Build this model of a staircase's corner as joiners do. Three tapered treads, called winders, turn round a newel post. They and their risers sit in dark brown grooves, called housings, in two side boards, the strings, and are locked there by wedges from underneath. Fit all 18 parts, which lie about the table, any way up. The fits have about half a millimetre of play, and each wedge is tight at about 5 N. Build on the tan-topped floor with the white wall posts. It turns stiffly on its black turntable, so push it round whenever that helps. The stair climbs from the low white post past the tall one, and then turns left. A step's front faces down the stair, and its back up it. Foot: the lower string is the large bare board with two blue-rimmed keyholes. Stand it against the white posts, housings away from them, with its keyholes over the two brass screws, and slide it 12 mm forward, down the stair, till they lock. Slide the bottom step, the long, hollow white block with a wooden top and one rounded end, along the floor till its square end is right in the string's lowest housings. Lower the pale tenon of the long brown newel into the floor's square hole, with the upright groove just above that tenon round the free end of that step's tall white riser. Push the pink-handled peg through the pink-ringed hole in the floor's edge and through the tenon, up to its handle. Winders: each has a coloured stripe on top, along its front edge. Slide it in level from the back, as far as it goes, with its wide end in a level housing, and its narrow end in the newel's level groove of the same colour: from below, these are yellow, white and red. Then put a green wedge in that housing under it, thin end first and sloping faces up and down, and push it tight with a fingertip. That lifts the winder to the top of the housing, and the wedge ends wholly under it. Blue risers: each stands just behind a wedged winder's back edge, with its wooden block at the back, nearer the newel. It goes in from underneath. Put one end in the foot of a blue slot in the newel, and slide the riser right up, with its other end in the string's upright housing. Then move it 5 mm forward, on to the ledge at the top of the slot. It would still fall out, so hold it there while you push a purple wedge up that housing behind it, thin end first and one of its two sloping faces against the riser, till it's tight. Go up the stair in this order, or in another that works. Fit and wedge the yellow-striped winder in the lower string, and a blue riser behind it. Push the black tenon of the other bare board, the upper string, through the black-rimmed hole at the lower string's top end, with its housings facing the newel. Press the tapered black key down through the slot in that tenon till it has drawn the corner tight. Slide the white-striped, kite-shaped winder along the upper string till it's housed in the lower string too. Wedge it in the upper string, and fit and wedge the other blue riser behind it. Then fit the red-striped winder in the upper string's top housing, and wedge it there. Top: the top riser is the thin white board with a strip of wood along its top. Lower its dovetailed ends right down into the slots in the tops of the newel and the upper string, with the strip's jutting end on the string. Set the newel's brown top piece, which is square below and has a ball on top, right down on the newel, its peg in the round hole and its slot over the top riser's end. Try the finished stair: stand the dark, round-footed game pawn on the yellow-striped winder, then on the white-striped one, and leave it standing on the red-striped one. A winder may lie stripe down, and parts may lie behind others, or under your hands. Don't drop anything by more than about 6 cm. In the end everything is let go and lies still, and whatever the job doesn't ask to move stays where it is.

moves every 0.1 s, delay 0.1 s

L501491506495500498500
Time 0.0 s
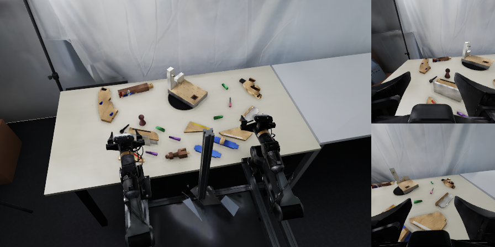C552 R580743450487522597599504512099 L428740424475514596596512523098

L502483512490500496500
L499471523485500495500
L496464532483500494500
L494468537483499495500
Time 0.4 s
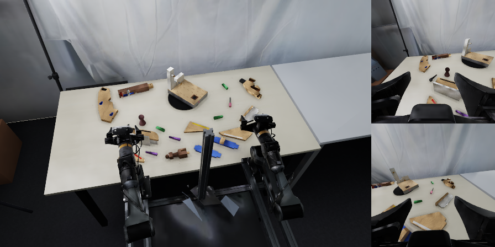C552 R580743450487522597599504512099 L428735428476527593597512521098

L492475539485498495500
L492482536487498496500
L489487536489497497500
L486490537489498497500
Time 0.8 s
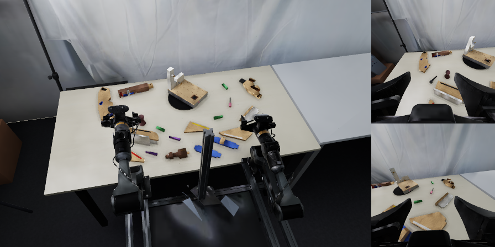C552 R580743450487522597599504512099 L425726440476544587597511521098

L485492539490498496500
L483496539491499497500
L483500539491498496500
L482502539491498496500
